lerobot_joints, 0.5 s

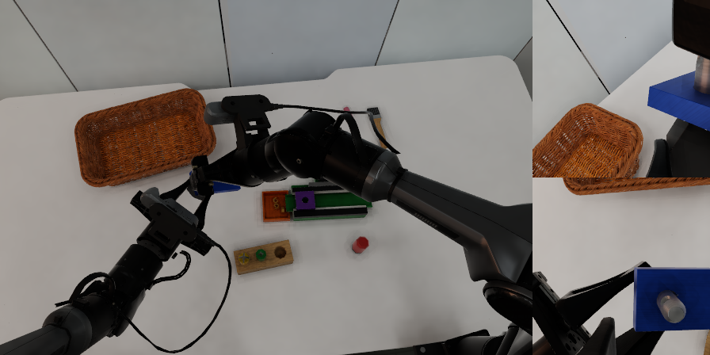R joints 38 113 -91 17 46 25, 327 62 265, 22 48 -85, 23 -87 -44, 98. L joints -32 95 -20 9 -48 17, 328 120 204, 78 -53 -34, -62 -71 -33, 33. Camera 76 34 846, 38 -6 -92, -14 -99 0
{"right_j1.pos": 38.2, "right_j2.pos": 113.3, "right_j3.pos": -91.2, "right_j4.pos": 17.0, "right_j5.pos": 46.0, "right_j6.pos": 24.7, "right_grip.pos": 99, "left_j1.pos": -32.1, "left_j2.pos": 94.8, "left_j3.pos": -19.7, "left_j4.pos": 9.2, "left_j5.pos": -48.3, "left_j6.pos": 16.8, "left_grip.pos": 34}

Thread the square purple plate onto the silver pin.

{"right_j1.pos": 34.7, "right_j2.pos": 102.4, "right_j3.pos": -70.0, "right_j4.pos": 2.4, "right_j5.pos": 45.4, "right_j6.pos": 38.5, "right_grip.pos": 56, "left_j1.pos": -30.0, "left_j2.pos": 100.1, "left_j3.pos": -18.9, "left_j4.pos": 13.3, "left_j5.pos": -55.3, "left_j6.pos": 15.4, "left_grip.pos": 0}
